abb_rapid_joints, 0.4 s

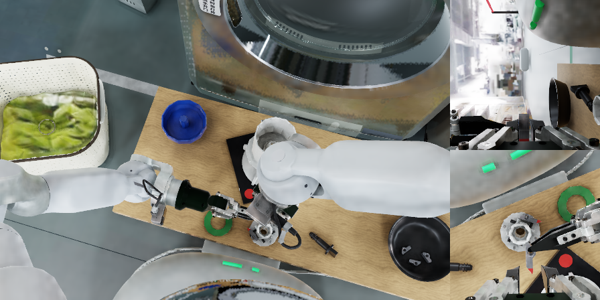R joints 36 70 -93 110 2 -20 -58, 318 -23 291, 0 0 -100, 36 93 0, 23. L joints 24 -46 65 -70 72 -26 -59, 302 -7 260, -2 -100 0, 0 0 -100, 12. Camera 105 22 1264, 31 8 -95, 26 -97 0
T_ROB_R: MoveAbsJ [35.5,69.8,-92.8,110.5,2.3,-20.4,-58.3], vmax, fine, tool0;
T_ROB_R: g_MoveTo 23.4;
T_ROB_L: MoveAbsJ [24.1,-46.2,64.8,-69.6,71.6,-26.1,-59.2], vmax, fine, tool0;
T_ROB_L: g_MoveTo 11.8;

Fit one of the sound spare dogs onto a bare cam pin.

T_ROB_R: MoveAbsJ [34.1,70.4,-93.7,109.4,1.3,-20.3,-57.2], vmax, fine, tool0;
T_ROB_R: g_MoveTo 22.4;
T_ROB_L: g_MoveTo 5.1;
